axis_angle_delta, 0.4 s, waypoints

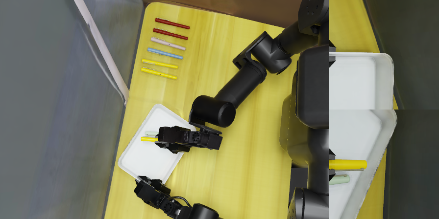R 380 90 69, 67 5 -74, 6 -100 -1, 12. L 425 239 37, 63 -33 -71, -43 -90 3, 5. Camera 351 188 1194, 3 -18 -98, -99 -15 0

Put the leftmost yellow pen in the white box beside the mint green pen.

right position: 0.3 1.0 -4.6; rotation: -0.36 0.07 0.93 1.5; gripper: 0.0
left position: 0.0 0.0 0.0; rotation: -0.81 -0.53 -0.24 0.2; gripper: 0.0
